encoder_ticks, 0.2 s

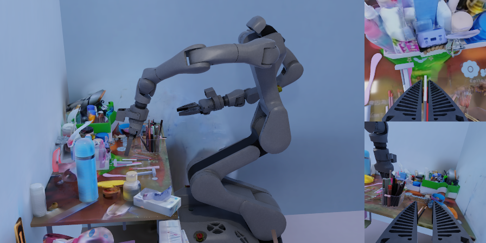R joints -141 2 5 -134 -9 18 8, 337 -210 141, 98 11 -17, 14 -97 18, 36. L joints -25 21 123 -73 -152 30 43, 624 75 43, 29 -2 -96, -10 -100 -1, 12. Camera 556 1842 838, -10 -93 -34, -99 11 0
449,2074,2099,519,1946,2258,2143,36,1761,2290,3445,1222,319,2392,2533,12

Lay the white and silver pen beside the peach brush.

449,2074,2099,519,1946,2258,2143,36,1773,2283,3450,1233,326,2386,2523,13
